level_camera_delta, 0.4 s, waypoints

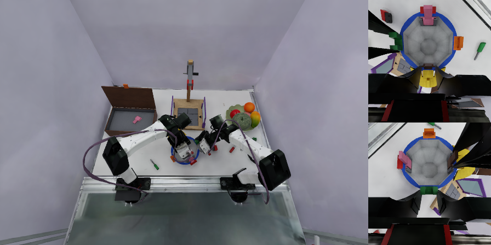R 102 849 351, -74 67 -11, -55 -50 67, 44. L -14 824 344, 29 95 -9, -82 20 -53, 42. Camera 973, 1 87 50, 100 -2 0

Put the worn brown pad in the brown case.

R500500500500500500456 L500494495499500500458
